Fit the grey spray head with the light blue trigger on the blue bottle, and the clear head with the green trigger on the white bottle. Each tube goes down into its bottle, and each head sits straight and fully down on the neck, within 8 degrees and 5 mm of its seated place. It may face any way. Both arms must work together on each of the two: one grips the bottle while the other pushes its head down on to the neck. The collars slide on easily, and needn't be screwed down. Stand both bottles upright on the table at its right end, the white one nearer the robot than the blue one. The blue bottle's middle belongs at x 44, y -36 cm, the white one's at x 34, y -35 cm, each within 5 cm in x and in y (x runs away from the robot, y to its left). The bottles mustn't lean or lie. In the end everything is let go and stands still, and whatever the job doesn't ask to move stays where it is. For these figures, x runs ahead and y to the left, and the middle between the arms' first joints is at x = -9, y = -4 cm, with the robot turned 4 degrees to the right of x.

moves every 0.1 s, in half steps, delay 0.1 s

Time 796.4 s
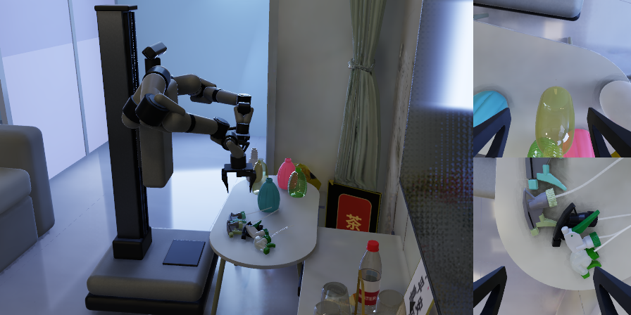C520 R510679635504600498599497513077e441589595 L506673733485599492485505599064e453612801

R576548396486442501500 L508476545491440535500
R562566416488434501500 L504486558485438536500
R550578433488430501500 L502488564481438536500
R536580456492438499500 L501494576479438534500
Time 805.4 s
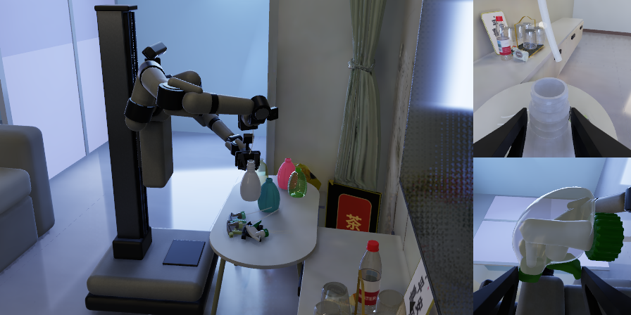C520 R508609678476498597504600503055e454580603 L517668676513510401401498486039e458634788

R502506500
R502504502
R502504502e498492504
hold
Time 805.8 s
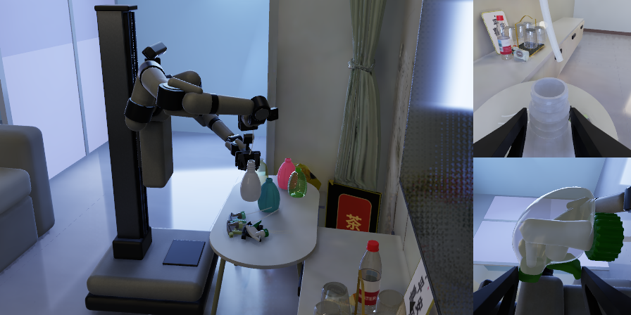C520 R508609678476499597504600502055e454580603 L518668676514510401401498486039e458634788

hold
R502492502
R500494500
hold
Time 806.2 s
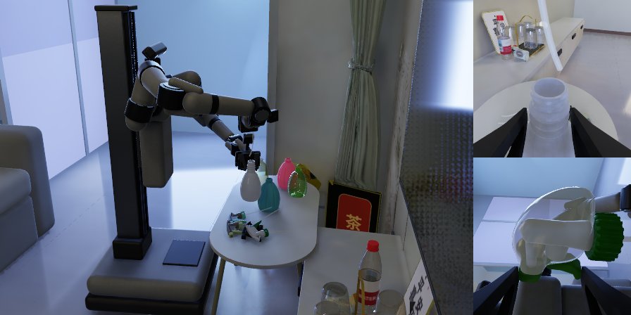C520 R508610678476499597504600502055e454580604 L518668676514510401401498486039e458634788

hold
hold
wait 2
R502504498
R504508496
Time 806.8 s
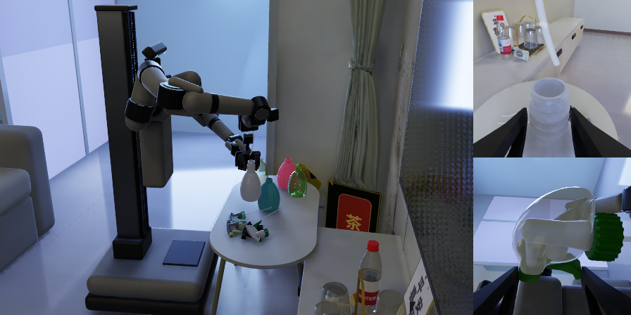C520 R508610678476499597504600502055e454580604 L517668676514510401401498486039e458634788

R505516493
R507520493
R504530496
R500534498
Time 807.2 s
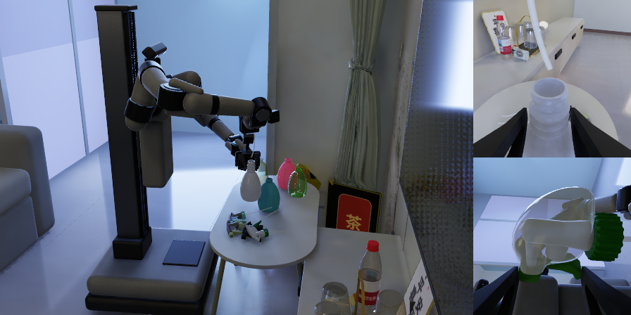C520 R509613677476500597505600501055e454581603 L517668676514510401401498486039e458634788

R496546500
R494556503e504514500
R488568503e504518500
R486572503
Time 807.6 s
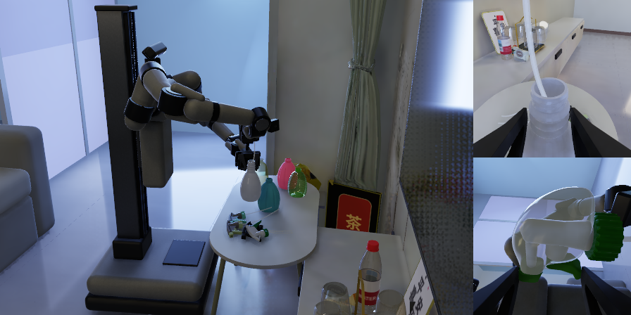C520 R508624677476500597505600501055e455585603 L517668676514510401401498486039e458634788

R494568503
R492574503
R492576505
R496572502
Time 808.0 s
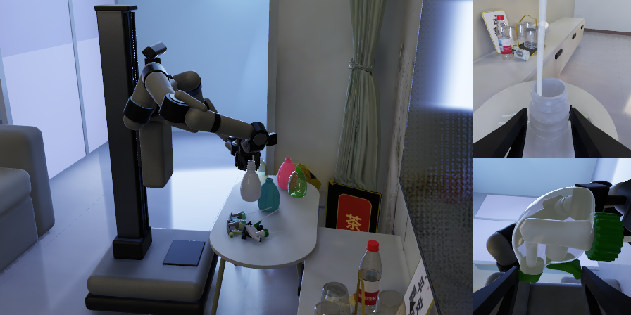C520 R508637677476500597506600501055e457591603 L518668676514510401401498486039e458634788

R498554502
R498538502
R498518502
R498508502
